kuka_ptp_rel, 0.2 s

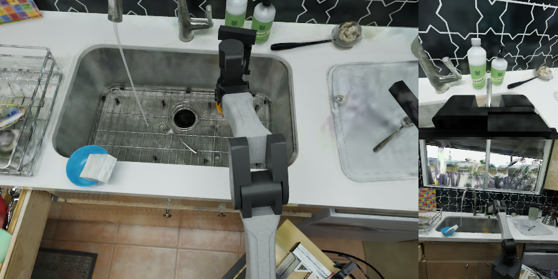R joints -38 141 108 17 19 3, 456 504 331, 82 52 -26, 55 -84 5, 11. Camera -5 151 996, 28 29 -91, 73 -69 0

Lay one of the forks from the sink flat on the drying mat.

PTP_REL {A1 -0.16, A2 1.07, A3 2.82, A4 -0.91, A5 8.89, A6 1.40}
GRIP(0.0)
